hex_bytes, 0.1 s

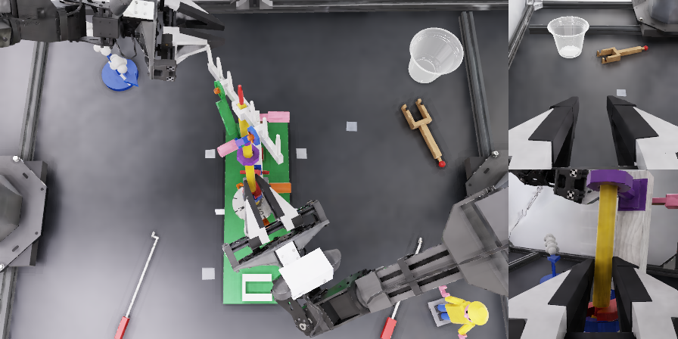R -9 627 164, -43 -25 86, 89 2 45, 13. L -64 589 385, 98 21 2, 2 -1 -100, 21. Camera 800, -1 96 29, 100 1 0

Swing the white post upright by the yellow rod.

8008008008027FA808FFF800800800800800800A3B
